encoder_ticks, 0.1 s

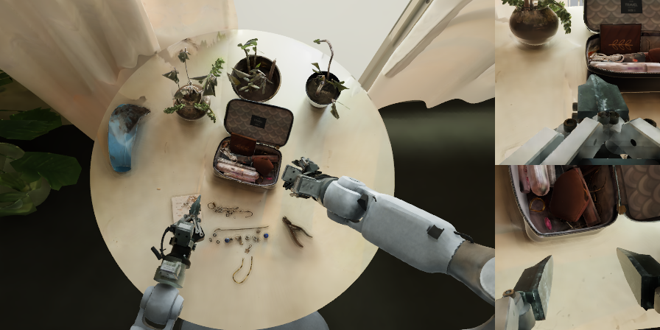R joints 49 57 -101 102 72 -28 -7, 521 -13 96, 32 37 -88, 95 -14 29, 57. L joints 100 -69 -30 -128 -15 10 -4, 416 225 98, 95 -12 -27, -13 -99 -1, 0. Camera 269 71 1353, 20 3 -98, 15 -99 0
2600,2700,900,3212,2870,1724,1967,57,3187,1261,1708,593,1878,2165,2000,0

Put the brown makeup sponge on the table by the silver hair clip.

2613,2785,890,3187,2926,1719,1997,58,3187,1261,1708,593,1878,2165,2000,0
